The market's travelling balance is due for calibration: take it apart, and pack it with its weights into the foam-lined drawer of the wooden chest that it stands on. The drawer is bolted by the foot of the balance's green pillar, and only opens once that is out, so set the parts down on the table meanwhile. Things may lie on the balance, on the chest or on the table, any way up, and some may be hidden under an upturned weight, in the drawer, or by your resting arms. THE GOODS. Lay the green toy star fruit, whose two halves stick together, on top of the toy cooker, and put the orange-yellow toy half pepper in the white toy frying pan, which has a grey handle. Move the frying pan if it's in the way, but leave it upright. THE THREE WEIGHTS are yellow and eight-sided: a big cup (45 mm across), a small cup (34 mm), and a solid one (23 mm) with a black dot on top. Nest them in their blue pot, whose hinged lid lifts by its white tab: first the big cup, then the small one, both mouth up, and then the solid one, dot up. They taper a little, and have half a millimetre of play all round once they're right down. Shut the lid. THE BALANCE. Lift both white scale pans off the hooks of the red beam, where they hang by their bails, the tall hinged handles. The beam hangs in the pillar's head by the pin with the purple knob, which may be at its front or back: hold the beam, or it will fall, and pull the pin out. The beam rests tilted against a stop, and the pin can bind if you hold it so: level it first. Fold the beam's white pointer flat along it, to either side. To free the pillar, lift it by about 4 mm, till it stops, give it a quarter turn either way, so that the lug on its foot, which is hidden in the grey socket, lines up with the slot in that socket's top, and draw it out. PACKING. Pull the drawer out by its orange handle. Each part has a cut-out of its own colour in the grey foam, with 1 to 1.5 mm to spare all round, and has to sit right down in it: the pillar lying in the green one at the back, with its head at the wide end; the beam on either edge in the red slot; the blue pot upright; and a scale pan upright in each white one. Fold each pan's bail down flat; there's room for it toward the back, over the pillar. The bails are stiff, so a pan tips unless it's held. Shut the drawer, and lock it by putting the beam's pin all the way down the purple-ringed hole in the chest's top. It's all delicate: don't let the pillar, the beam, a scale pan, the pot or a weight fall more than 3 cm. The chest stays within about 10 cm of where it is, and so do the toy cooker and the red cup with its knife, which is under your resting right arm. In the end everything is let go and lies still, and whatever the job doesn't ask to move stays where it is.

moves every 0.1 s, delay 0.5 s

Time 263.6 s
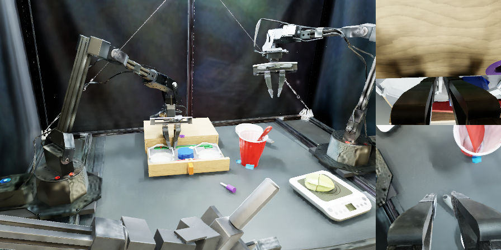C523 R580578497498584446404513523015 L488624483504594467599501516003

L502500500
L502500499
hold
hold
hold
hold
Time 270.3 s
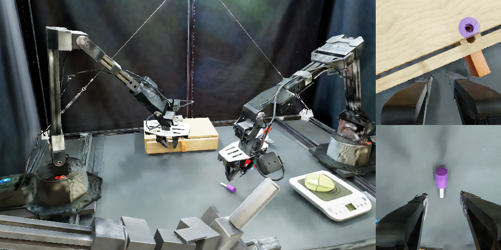C523 R536620430489598515418500443034 L487623487511582556598500481014

L499499508
L499499509
L499499509
L498499508
L498498508
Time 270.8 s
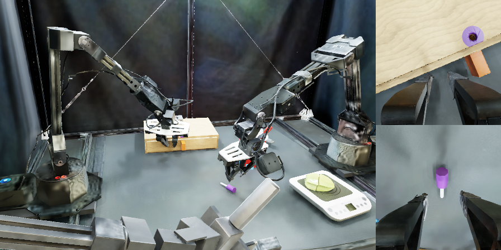C523 R536620430489598515418500443034 L487623489511582556598500481014

L497499508
L498498509
L498498509
R499506501 L499494502
R498510502 L500491496
R498517503 L500489492
R498521504 L503488491
R498523505 L504490490
R499521505 L504492491
R499519506 L503493492
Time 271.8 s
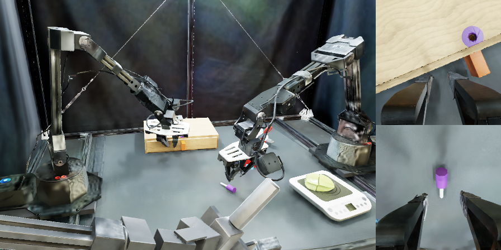C523 R536621430488598514418499443034 L486623489510582556598501482014

R499517506 L502495494
R499516507 L502496496
R499518507 L501497496
R499516507 L501497497
R499513508 L502497497
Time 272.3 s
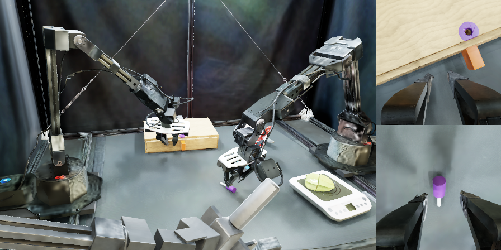C523 R536626430487598514419498442034 L487620487509582556598501483014

R500511507 L501498498
R500509507
R500509507
R499508506
R500507506
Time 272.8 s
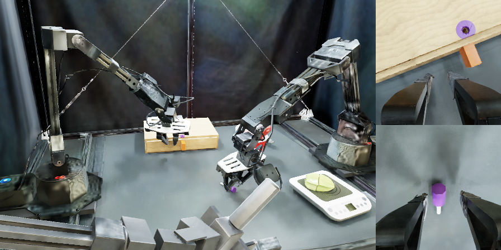C523 R535629430487598514419498441034 L487620486510582557598501482014

R500504504
R500502502
hold
hold
hold
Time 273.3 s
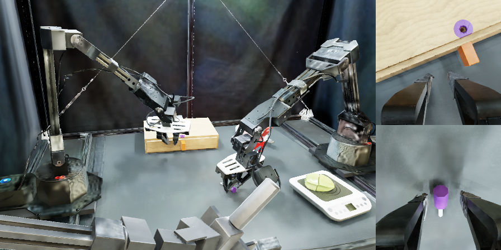C523 R535631431489598515418499442034 L487619486510582557598501482014

R500500500500500499473 L495500495
R501501500501499499473 L491500490
R499500500500500500484 L484500484
R499499499500500500493 L479500480
R499499499500499500493 L480500483
R499499499500500500493 L483500487
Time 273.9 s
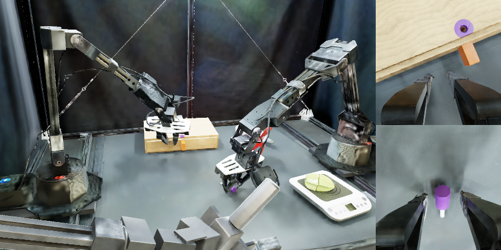C523 R535631432489598515418500443023 L486619485510582557598501482014

R499495500 L489502492
R499490499 L494502496
R498481499499500501490 L498502499
R497472500497501501490 L500502500
R492466504493505503490 L499503500
